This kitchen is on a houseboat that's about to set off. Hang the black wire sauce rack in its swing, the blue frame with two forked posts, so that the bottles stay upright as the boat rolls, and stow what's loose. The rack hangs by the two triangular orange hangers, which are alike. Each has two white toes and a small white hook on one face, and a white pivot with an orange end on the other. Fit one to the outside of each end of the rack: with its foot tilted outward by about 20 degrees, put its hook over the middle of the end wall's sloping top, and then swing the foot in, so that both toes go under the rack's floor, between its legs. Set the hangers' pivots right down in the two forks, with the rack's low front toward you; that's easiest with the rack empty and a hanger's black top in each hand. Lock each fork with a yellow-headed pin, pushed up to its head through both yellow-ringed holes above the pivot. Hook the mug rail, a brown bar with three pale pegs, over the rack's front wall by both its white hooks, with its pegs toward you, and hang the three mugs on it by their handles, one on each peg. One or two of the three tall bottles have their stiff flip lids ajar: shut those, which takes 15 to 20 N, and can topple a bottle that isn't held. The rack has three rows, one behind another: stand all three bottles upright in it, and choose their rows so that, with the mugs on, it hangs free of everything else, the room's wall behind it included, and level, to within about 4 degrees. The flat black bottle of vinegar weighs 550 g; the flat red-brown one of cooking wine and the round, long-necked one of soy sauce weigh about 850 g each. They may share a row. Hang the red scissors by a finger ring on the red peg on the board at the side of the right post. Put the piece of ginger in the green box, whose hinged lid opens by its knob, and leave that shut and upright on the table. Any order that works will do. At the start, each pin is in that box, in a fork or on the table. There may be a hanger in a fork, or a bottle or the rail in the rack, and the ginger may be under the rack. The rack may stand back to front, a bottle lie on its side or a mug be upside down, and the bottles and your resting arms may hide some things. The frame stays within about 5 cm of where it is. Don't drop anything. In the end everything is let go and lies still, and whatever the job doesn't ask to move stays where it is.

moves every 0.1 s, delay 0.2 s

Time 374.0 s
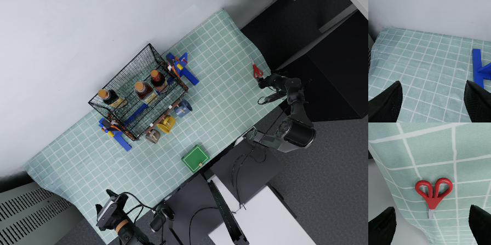C588 R604762326481586548413508451073 L426700186431554548560505580058

R497501501
R497501501
R498501501
hold
hold
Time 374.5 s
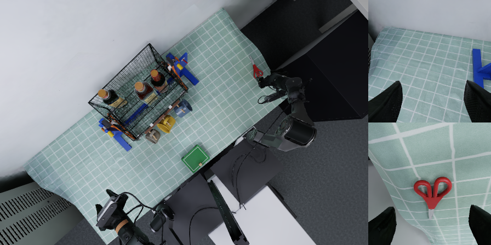C588 R604762326479585548413505452073 L426700186431554548560505580058

hold
hold
R499507503
R497513505
R495522510501500500500
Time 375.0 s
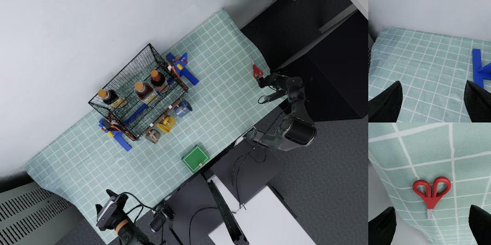C588 R603763326478585547413505451073 L426700186431554548560505580058

R495528514
R495528513
R495524510
R497515505
R497509501
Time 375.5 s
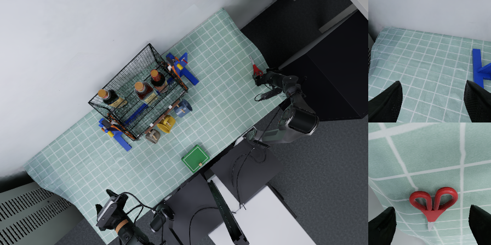C588 R602771331477585548413504451073 L426700186431554548560505580058

R499505499
R499503498
R499503498500499499460
R499503498500499499460
R499503498500500499460
